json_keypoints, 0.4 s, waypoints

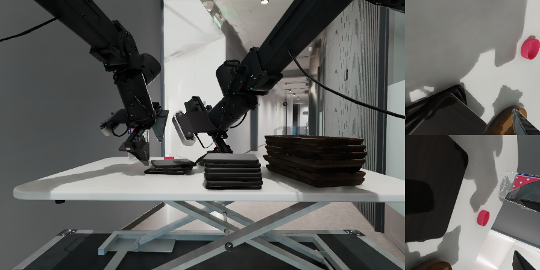R 596 22 61, 55 62 -56, 38 42 83, 88. L 584 115 51, 54 -14 -83, 80 -21 56, 88. Camera -34 -10 107, 100 1 -4, 1 -100 0
{"right": {"points": [529.6, -51.7, 128.4, 575.2, -0.2, 16.2, 616.2, 44.6, 105.3]}, "left": {"points": [518.7, 131.9, 150.0, 626.9, 103.9, 80.7, 540.6, 126.4, 20.5]}}

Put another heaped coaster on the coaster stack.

{"right": {"points": [523.0, -40.8, 128.4, 565.3, 13.4, 16.2, 605.9, 58.7, 105.3]}, "left": {"points": [513.4, 116.6, 153.4, 620.6, 82.7, 85.1, 535.3, 107.6, 24.0]}}
